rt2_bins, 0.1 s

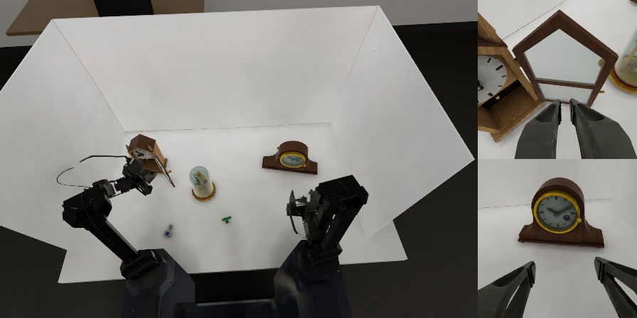R 252 -284 149, 95 -2 -33, -2 -100 0, 66. L 386 325 132, 62 -53 -58, -70 -71 -8, 8. Camera -163 -31 1092, 53 -1 -85, -6 -100 -2

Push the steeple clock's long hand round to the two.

0 128 128 128 128 128 128 0 132 132 127 120 116 142 197
